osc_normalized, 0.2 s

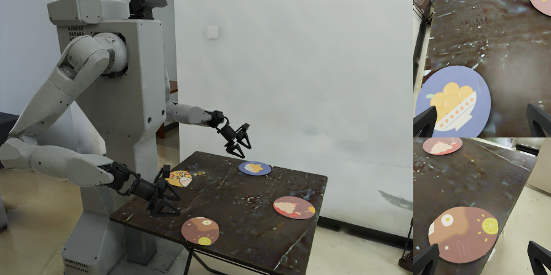R 389 -354 133, 78 35 -52, 40 -91 0, 89. L 489 192 120, 72 1 -69, -14 -98 -17, 89. Camera 766 -1130 677, -32 89 -34, 94 34 0

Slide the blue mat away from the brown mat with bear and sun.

[0.000, 0.000, 0.000, 0.000, 0.000, 0.000, -0.99, -0.009, 0.002, 0.008, -0.007, 0.001, 0.002, -0.99]
